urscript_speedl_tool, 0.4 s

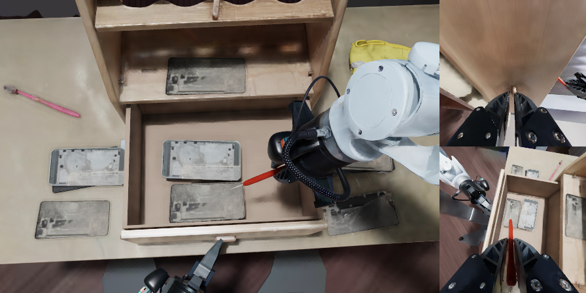R 103 574 141, -36 93 -9, -21 1 98, 10. L 13 746 34, 52 13 84, 7 -99 11, 9. Camera 835, 1 96 30, 100 -2 0

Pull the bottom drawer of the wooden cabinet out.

speedl(in_tool([0.000, 0.000, 0.000, 0.00, 0.00, 0.00]), a=5) # right
rq_move(255) # right
speedl(in_tool([-0.003, 0.003, -0.001, 0.00, -0.01, -0.01]), a=5) # left
rq_move(180) # left
